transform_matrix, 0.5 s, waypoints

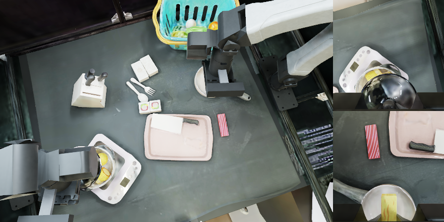R 77 -234 66, -32 7 -95, 32 95 -4, 22. L -58 219 154, -26 12 -96, 31 95 3, 22. Camera -116 -4 723, 21 -8 -97, -34 -94 0
right matrix: -0.893 0.323 -0.315 0.077 0.317 0.946 0.070 -0.234 0.321 -0.037 -0.947 0.066; gripper: 0.022
left matrix: -0.914 0.314 -0.258 -0.058 0.293 0.949 0.119 0.219 0.282 0.033 -0.959 0.154; gripper: 0.022

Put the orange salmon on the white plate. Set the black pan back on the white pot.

right matrix: -0.900 0.293 -0.324 0.091 0.277 0.956 0.095 -0.224 0.338 -0.004 -0.941 0.051; gripper: 0.012
left matrix: -0.903 0.349 -0.252 -0.064 0.334 0.937 0.099 0.205 0.271 0.006 -0.963 0.158; gripper: 0.010
